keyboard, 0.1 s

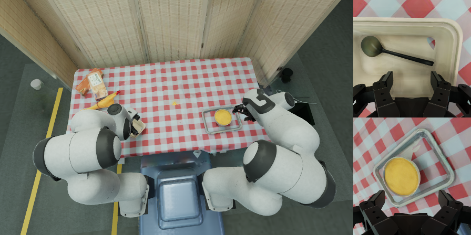R 374 988 412, -34 93 15, 85 38 -37, 85. L -300 1097 355, -1 100 0, 81 0 -59, 60. Camera 1141, 0 93 38, 100 0 0

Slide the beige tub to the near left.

L> r18 x1
